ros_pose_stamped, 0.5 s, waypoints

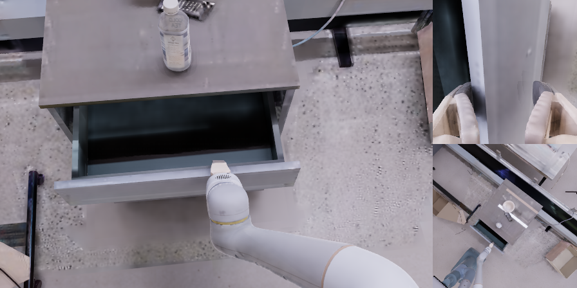R 519 -109 651, 61 -1 -79, -79 1 -61, 62. Camera 137 -60 1708, 41 -4 -91, -11 -99 0
pose: {position: {x: 0.5191, y: -0.1087, z: 0.6511}, orientation: {x: -0.664, y: 0.674, z: -0.233, w: 0.226}}
gripper: {position: 0.0623}

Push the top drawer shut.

pose: {position: {x: 0.4860, y: -0.1085, z: 0.6506}, orientation: {x: -0.664, y: 0.673, z: -0.232, w: 0.227}}
gripper: {position: 0.0613}
